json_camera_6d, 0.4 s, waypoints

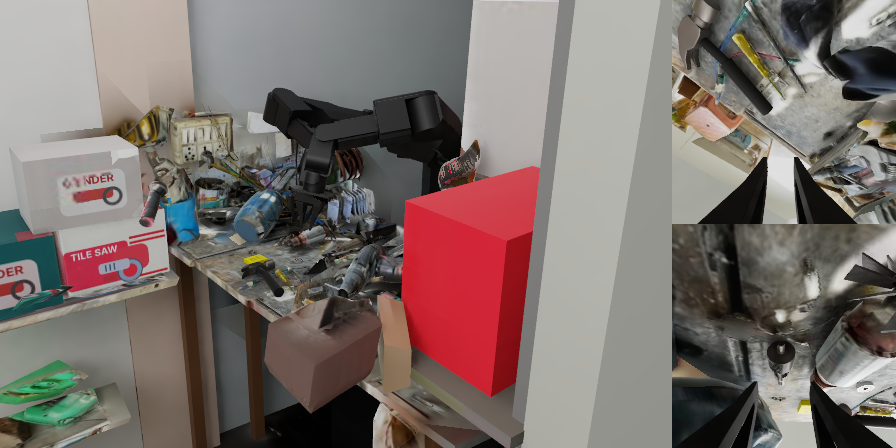R -114 -18 2003, -24 96 10, 68 24 -69, 40. L -75 2 1630, -20 96 20, 97 23 -12, 20. Camera 740, 0 -94 -34
{"right": {"position": [-0.114, -0.018, 2.003], "rotation": [0.689, 0.100, 0.718, 0.683, 0.243, -0.689], "gripper": 0.040}, "left": {"position": [-0.075, 0.002, 1.630], "rotation": [0.160, -0.169, 0.973, 0.966, 0.228, -0.119], "gripper": 0.020}}

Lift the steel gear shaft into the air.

{"right": {"position": [-0.128, 0.033, 2.011], "rotation": [0.695, 0.099, 0.712, 0.676, 0.248, -0.694], "gripper": 0.040}, "left": {"position": [-0.075, 0.002, 1.630], "rotation": [0.160, -0.169, 0.973, 0.966, 0.228, -0.119], "gripper": 0.020}}
